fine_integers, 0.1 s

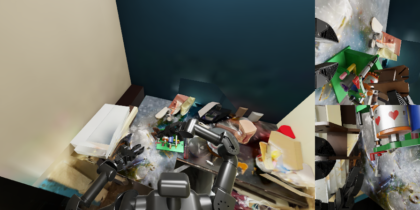R 482 82 265, 9 78 -62, -97 22 13, 6. L 439 214 146, 69 -65 -32, -61 -76 22, 37. Camera -75 76 1192, 70 -1 -71, -2 -100 0
48160,8226,26466,-14311,19158,8407,624,43935,21439,14597,21094,-5601,13729,3654

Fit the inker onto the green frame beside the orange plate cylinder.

48768,8512,26163,-14766,18787,7936,0,43925,21439,14593,21103,-5592,13716,3670
